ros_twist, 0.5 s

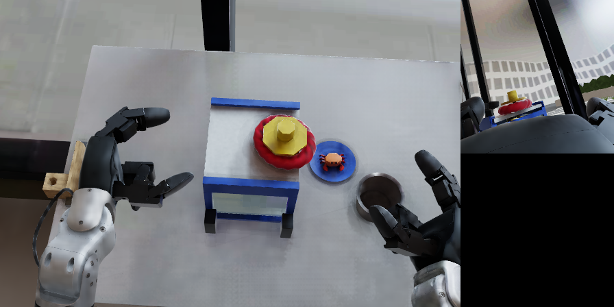R 312 -199 162, 66 57 48, 74 -61 -28, 104, tips -25 21 126, -26 144 120, -50 42 51. L 342 80 191, 36 -93 -6, 93 36 -4, 79, tips 2 30 122, 5 124 126, 41 35 57. Camera 6 4 773, 49 1 -87, 1 -100 -1

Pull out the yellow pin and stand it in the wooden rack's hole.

right_twist: {linear: {x: 0.000, y: 0.000, z: 0.000}, angular: {x: 0.00, y: 0.00, z: 0.00}}
right_gripper: {position: 0.104}
right_thumb: {thumb_x: 0.000, thumb_y: 0.000, thumb_z: 0.000}
right_index: {index_x: 0.000, index_y: 0.000, index_z: 0.000}
right_middle: {middle_x: 0.000, middle_y: 0.000, middle_z: 0.000}
left_twist: {linear: {x: 0.022, y: -0.106, z: 0.019}, angular: {x: 0.62, y: 0.08, z: -0.41}}
left_gripper: {position: 0.061}
left_thumb: {thumb_x: -0.004, thumb_y: 0.015, thumb_z: 0.001}
left_index: {index_x: -0.003, index_y: -0.015, index_z: 0.001}
left_middle: {middle_x: 0.000, middle_y: 0.000, middle_z: 0.000}
